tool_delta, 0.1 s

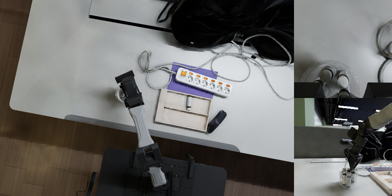R -96 1419 133, -21 88 43, 91 2 41, 18. Camera 1508, -1 100 7, 100 1 0

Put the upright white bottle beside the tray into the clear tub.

R498500500499499500518
